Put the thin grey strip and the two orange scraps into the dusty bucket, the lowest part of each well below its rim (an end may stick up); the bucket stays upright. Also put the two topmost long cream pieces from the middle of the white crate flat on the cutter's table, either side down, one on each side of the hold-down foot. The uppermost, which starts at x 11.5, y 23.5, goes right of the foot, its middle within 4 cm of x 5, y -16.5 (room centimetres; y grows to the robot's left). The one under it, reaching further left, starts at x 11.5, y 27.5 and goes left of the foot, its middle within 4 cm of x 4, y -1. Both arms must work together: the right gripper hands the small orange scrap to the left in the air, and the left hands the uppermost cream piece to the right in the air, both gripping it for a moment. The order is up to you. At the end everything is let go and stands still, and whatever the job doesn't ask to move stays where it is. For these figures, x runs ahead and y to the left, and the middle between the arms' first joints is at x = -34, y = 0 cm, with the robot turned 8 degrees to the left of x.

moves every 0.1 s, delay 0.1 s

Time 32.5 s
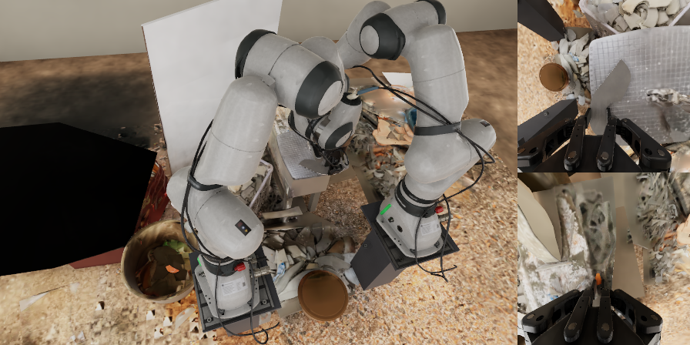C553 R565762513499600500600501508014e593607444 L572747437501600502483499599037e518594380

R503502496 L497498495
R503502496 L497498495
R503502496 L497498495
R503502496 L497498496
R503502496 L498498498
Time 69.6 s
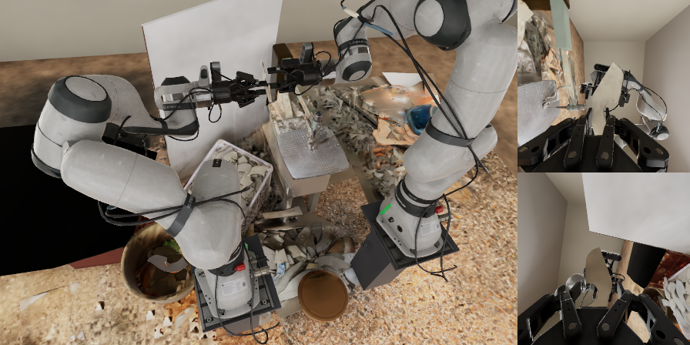C553 R508672477402501482497598521078e609581418 L511676471599499517499400499032e412615363

R494500507502503502500
R495500507502503502500
R496500507501503502500
R495500507501503502491
R495500507501503502491
R496502505501502501486
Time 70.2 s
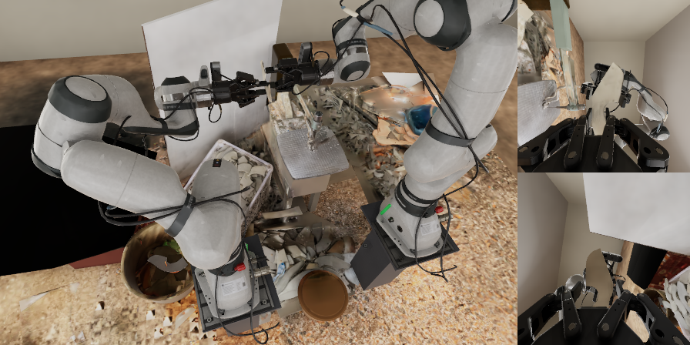C553 R506671478401500484497597522069e609581418 L511676471599499517499400500032e412615363

R496503503501502500493
R497504502500501500486
R497502501500500500491
R499501500500500500460
R499500500500500500460
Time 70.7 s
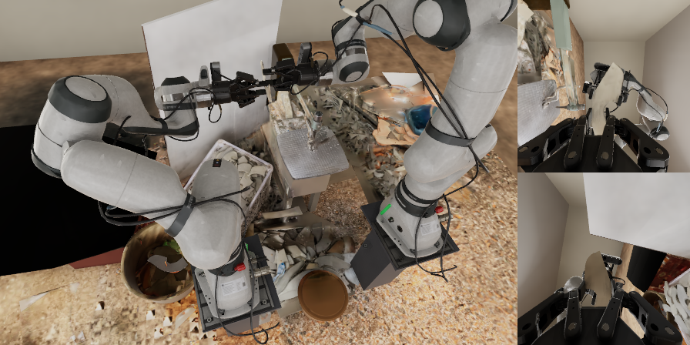C553 R506672478401500486497597523056e609581418 L511676471599499517499400500032e412615363

R499500500500500500460
R499500500500500500460
hold
hold
L500499500500500500514
L500499500500500500507
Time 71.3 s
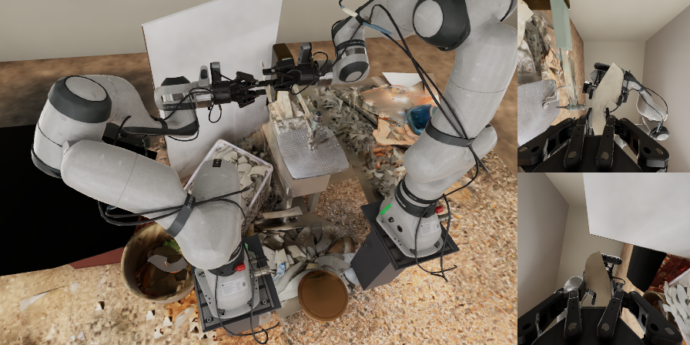C553 R506672478401500486497597523056e609581418 L511676471599499517499400500032e412615363

L500499500500500500515
L499499500500500500508
L496499500500500500506
R502500501 L492499499
R509500501500500497490 L482500498
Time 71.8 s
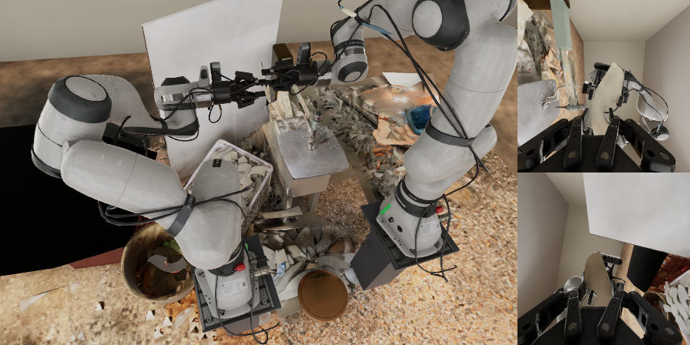C553 R505672478401500485497597523056e608581418 L511676471599499517499400500046e412614363

R516500501500500495490 L473500496
R537499500500501488490 L464510495499500506500
R556497498500501481490 L460522493499500513500
R578493496500502473490 L461540493497500523506
R592490492500503469490 L464553493496500531506
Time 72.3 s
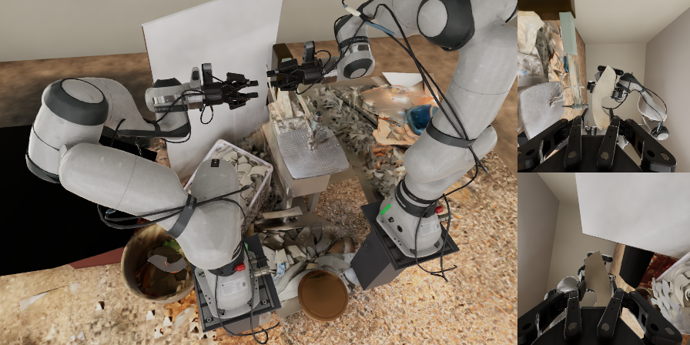C553 R512676481402513487510596525056e612579414 L503679471598503519503400499048e413613360

R595493488500503466490 L465564495495499537509
R593498485500504465490 L466570496495499541505
R585509483500505464490 L467574495495499543508e553450519
R579518483500505463490 L467575494495499543500e556454524
R576525483499505463490 L466575492495499543507
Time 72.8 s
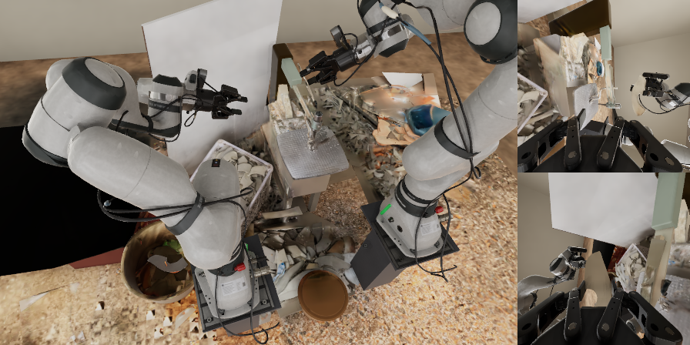C553 R544677482417555491551582526056e624573394 L491700470589541521541409504061e422601362

R574529484499505462490 L465574490495499543500
R572532486500505462490 L464574487495499541506
R571533487501505462490 L465574484495498539500
R563540487501505466490 L467576481496498536500
R557546487501505469490 L470577478496498533500
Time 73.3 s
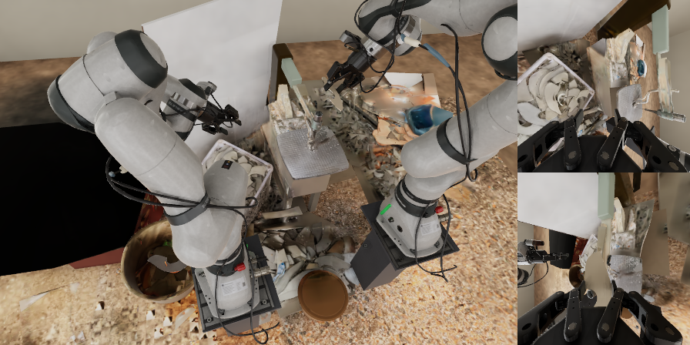C553 R569689480451587494584549525056e627573383 L480727468558579520579440509068e438593373

R543560487500505474490 L473580474497498531500
R533571487500504478490 L476582471497498529500
R520583487499503482490 L479584470497499527500
R512592488499503485490 L483587469497499526500
R507592489498502488490 L486584470498499523500
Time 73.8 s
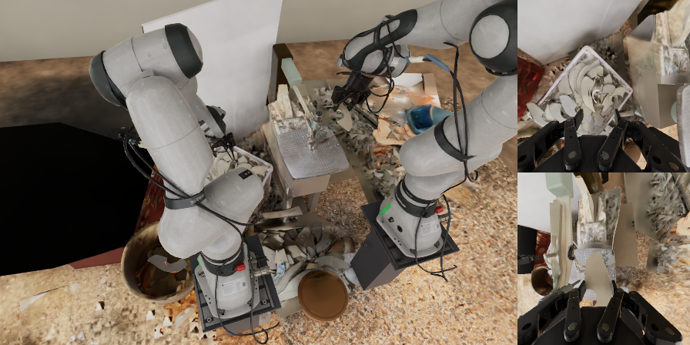C553 R580711477477597499595522522056e622573389 L469755460522596518596475514068e451597391

R503590490498502489490 L488580471498500521500
R498573492498502493490 L490565477498500515500
R494557494498501495490 L490551483498499511500
R492540497498501498490 L492534490499499507500
R492529500 L494522493499499504500
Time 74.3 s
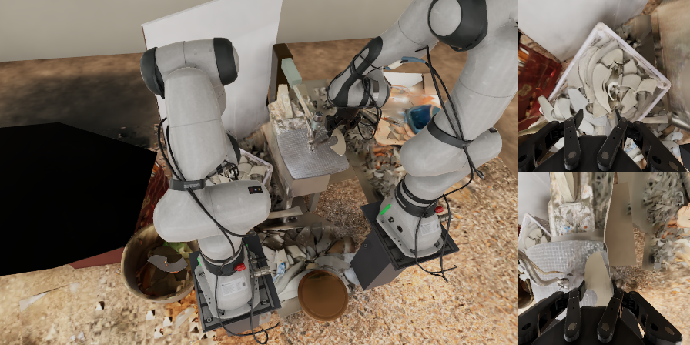C553 R580739473487599498597513521056e613579414 L466776452500599516599497514068e466611408

R495520501 L496515493
R498514500 L497512493
R500508500 L498512491
R501504499 L500512490
R501502499 L501512491
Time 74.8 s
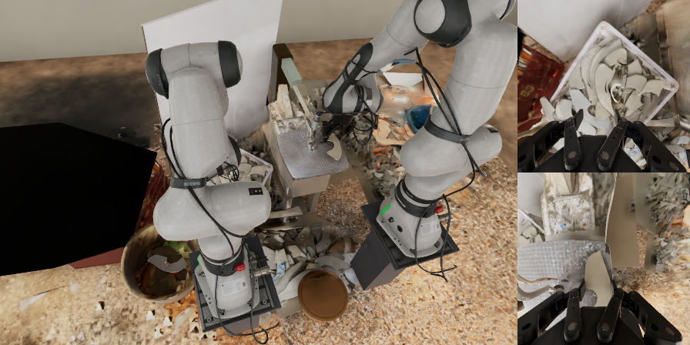C553 R578745474488599498597512522056e611583422 L464778452498599516599499514068e468614410

R502501498 L501509494
R502501498499502500514 L501505497
R502501498499502500506
R502501498499502500513
R502501498499501500506 L499498502
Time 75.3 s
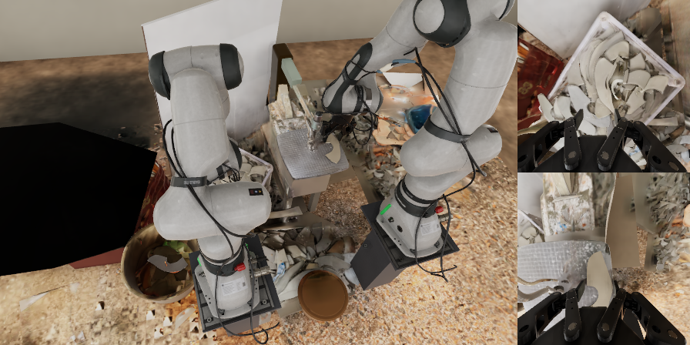C553 R578746474488599498597512521064e611583423 L465781450498599515599500515068e468616411

R502501498499501500505
R501500498
hold
hold
hold
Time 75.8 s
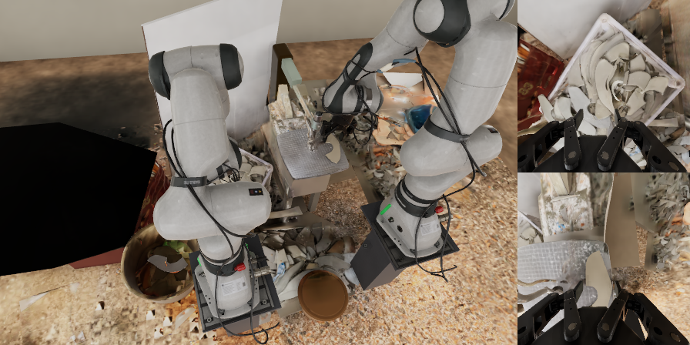C553 R579746473488599497597513520069e611583423 L464781451497599515599500515068e468616411

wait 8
R501497500 L500502502500499499500
R501494501 L500504506499498500500
R502487501 L500512516499495500495
R503480501 L500518526499493500495
R507471502 L501526534499492500491
R511465502 L501532537499491500494
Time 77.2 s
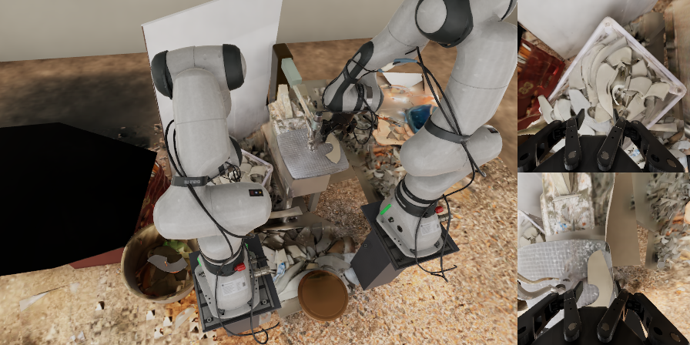C553 R578744473487599496597513519069e612582420 L464782455497599515598500520062e470617412

R523457503 L500535531499493501494
R532451503 L499536525499494501500
R540447504 L498534515499496501500
R543445504 L498532508
R540450502502498498500 L497526504
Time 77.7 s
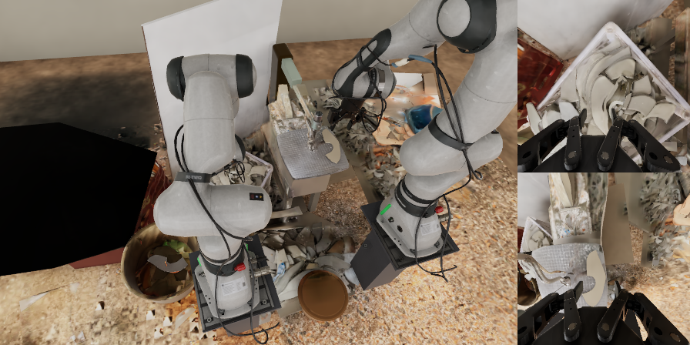C553 R585729476487599496597514518069e617576407 L465789464496599514596500527056e475625416

R537455501502498498500 L497521502
R528466500502497499500 L497517502
R521476499502497499500 L498515502
R514487499502496499500 L498514501
R510494498501496499500 L498513500
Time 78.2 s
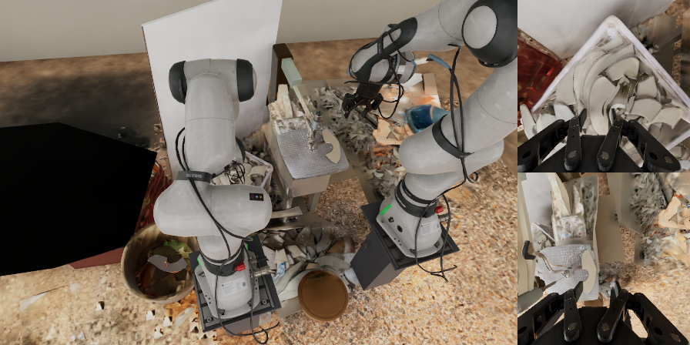C553 R595715477487599497598514517069e622573392 L464793465496599514596501528056e476629418

R508498499501496499500 L498512500
R507499500501497498500 L498512500
R507499501501497499500 L498511500
R507498501501497499500 L498510500
R505498501 L498507500500500500494
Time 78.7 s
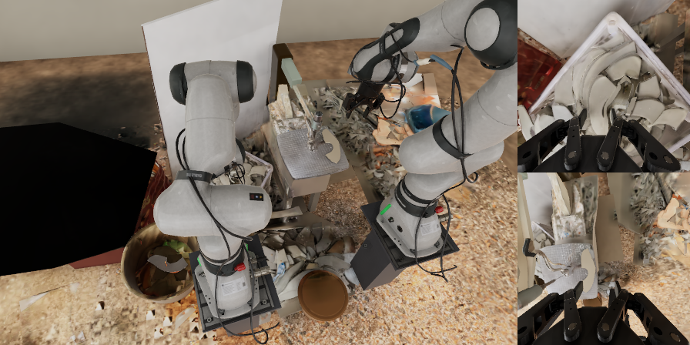C553 R596715476487599497597513518069e623573390 L464795464495599513596501528056e476630418

R503498500 L499503501500500500494
R501499500 L500500501500500500489
L500499500500500500494
L500499499500500500489
L500499499500500500494
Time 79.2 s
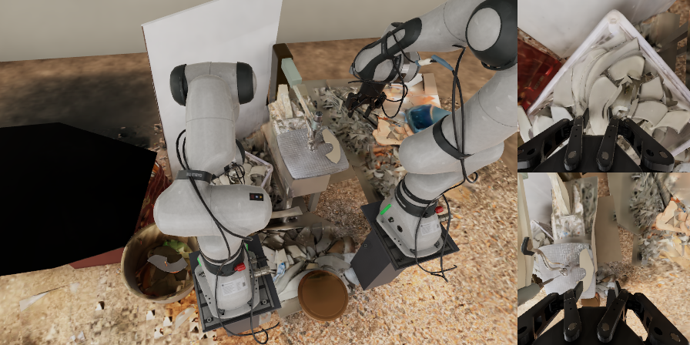C553 R597714477488599498597512520069e623573389 L464796465495599513596501528043e475632419

L500499499500500500460
L501499499500501500460
L502499499500501500460
L502499499500501500460
L502499499
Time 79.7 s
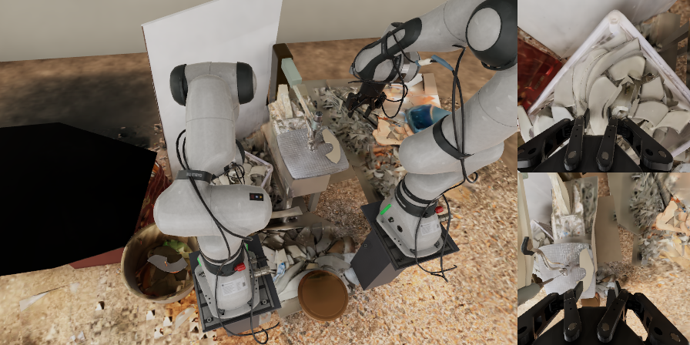C553 R597714476488599498597512520069e623573389 L464796465495599513596501528040e475631419

L502499499
L501499499
L501499499
L501499499
L501499499
L501499499
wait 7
L500495499
L500492499
L501482498
L503473497
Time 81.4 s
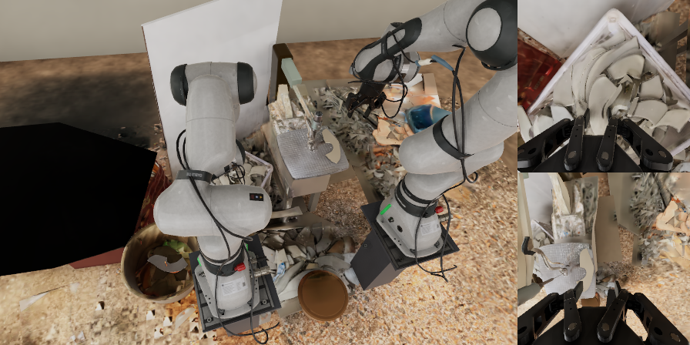C553 R597714476488599497597512520069e623573389 L464796464495599513596501528040e476630418

L513450496499500497490
L522431493498500495490
L530416490497500493490
L535407486496499492490
L538406483495498492490
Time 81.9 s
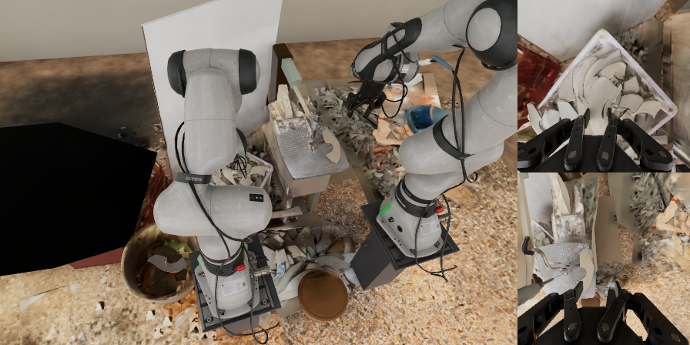C553 R597714476488599497597512520069e623573389 L471777465500599513597497524040e479614410

L539408481495497492490
L542416481495497493490
L547424482495496493490
L554436484496496493490
L560446486496497494490
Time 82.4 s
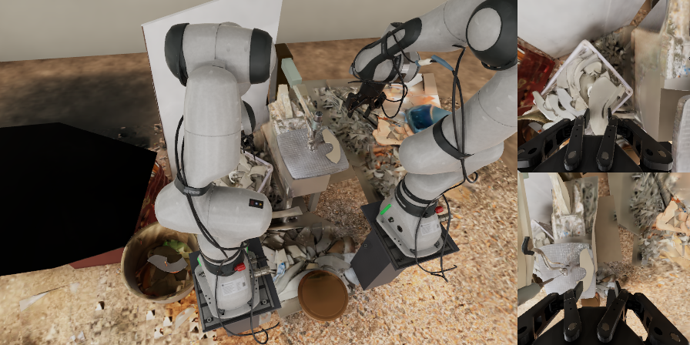C553 R597714476488599497597512520069e623573389 L489749462508599509596490524040e487592392

L566459488497498495490
L571468490497498495490
L576476492497497496490
L581481494497497496490
L575488497497498497490
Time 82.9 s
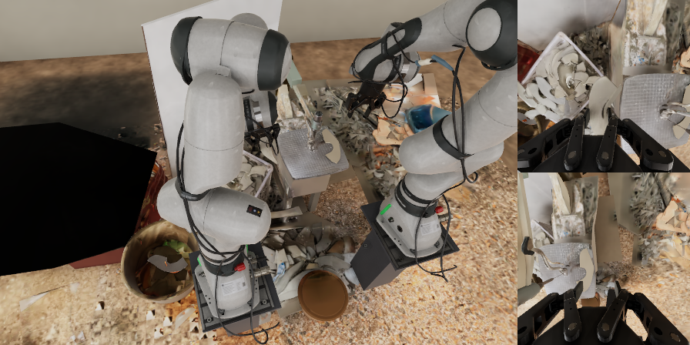C553 R597714476488599497597512520069e623573389 L514738458514599507596485524040e492585382

L568493501497498497490
L546505505498498498490
L528517509498497499490
L514523510498497499490
L508525512499497499490
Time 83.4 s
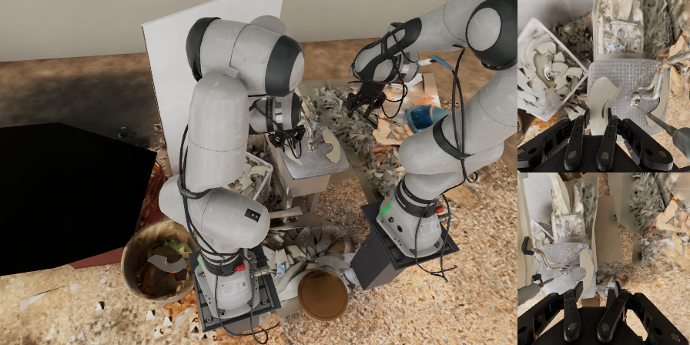C553 R597714476488599497597512520069e623573389 L534738455516599504596483524040e498586382

L507519513500497499490
L506514514501497499490
L505507514501497499490
L505503513501497498490
L505500512501497498490
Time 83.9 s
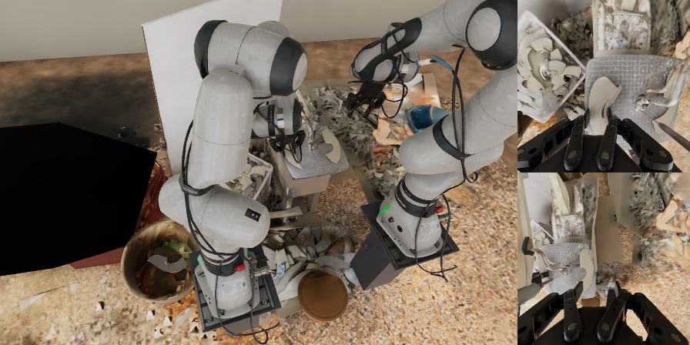C553 R597714476488599497597512520069e623573389 L535745455515599503596484524040e500590387

L504500512501497498490
L504500511501497498514
L504500511501497498506
L503501509500497499513
L503501506500497499507
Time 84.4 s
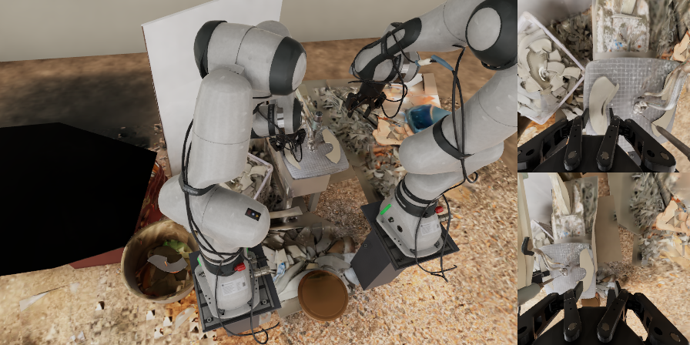C553 R597714477488599497597512520069e623573390 L535745457516599504595483525047e500590387

L502501503500498499505
hold
hold
hold
L499497499
